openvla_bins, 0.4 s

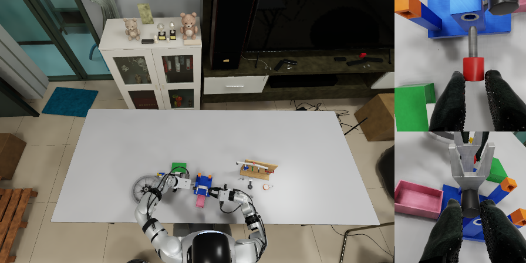R 74 321 1070, -90 -8 43, 16 -98 15, 17. L -65 292 1113, 52 29 80, -16 96 -24, 18. Camera 1169, 0 -49 -87

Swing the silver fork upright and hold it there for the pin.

130 118 131 128 128 128 46 128 128 128 128 128 128 0
